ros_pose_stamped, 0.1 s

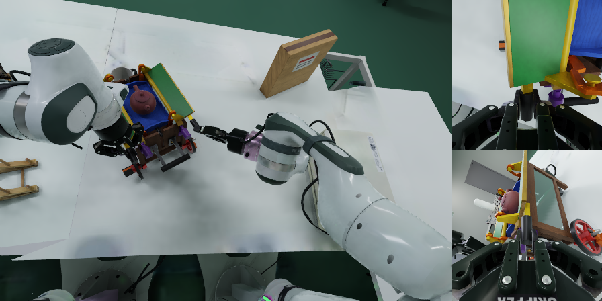R 532 -33 223, 40 87 -28, 27 -41 -87, 19. L 436 163 221, -11 -21 -97, 54 -83 12, 19. Camera 150 11 868, 43 -18 -89, -2 -98 19
right_pose: {position: {x: 0.5316, y: -0.0333, z: 0.2227}, orientation: {x: -0.801, y: 0.001, z: -0.248, w: 0.545}}
right_gripper: {position: 0.0188}
left_pose: {position: {x: 0.4360, y: 0.1627, z: 0.2214}, orientation: {x: 0.954, y: 0.274, z: -0.083, w: 0.087}}
left_gripper: {position: 0.0192}

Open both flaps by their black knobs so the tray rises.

right_pose: {position: {x: 0.5356, y: -0.0333, z: 0.2115}, orientation: {x: -0.800, y: 0.000, z: -0.255, w: 0.543}}
right_gripper: {position: 0.0002}
left_pose: {position: {x: 0.4359, y: 0.1627, z: 0.2134}, orientation: {x: 0.952, y: 0.281, z: -0.079, w: 0.096}}
left_gripper: {position: 0.0001}
